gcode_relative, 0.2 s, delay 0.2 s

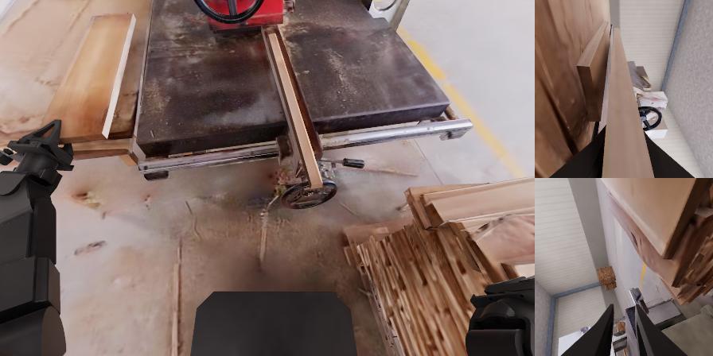R 265 -405 65, 53 -79 -31, -5 34 -94, 20. L 603 517 54, 100 -4 6, -6 -1 100, 21. Base. Camera 218 25 481, 50 0 -87, 0 -100 0

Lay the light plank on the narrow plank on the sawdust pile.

T1 G91 G1 X0.5 Y-0.9 Z0.4 A-0.1 B-0.1 C0.4 S19.6
T2 G91 G1 X0.0 Y0.0 Z0.0 A0.0 B0.0 C0.0 S0.0
